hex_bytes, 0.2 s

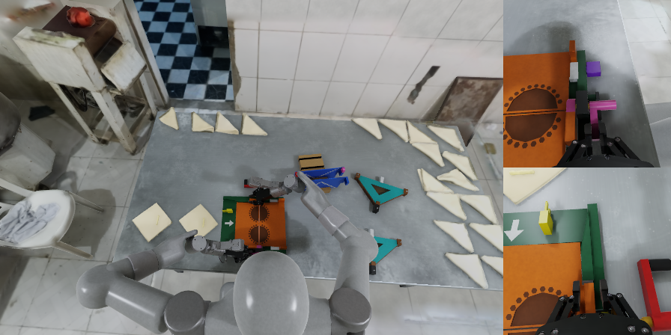R 4 1195 490, -71 70 2, 3 0 100, 25. L -9 1198 235, 83 56 -1, -2 0 -100, 9. Camera 1227, 0 87 49, 100 0 0

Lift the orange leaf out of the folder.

805803836800800800A97800800800800800800FFF
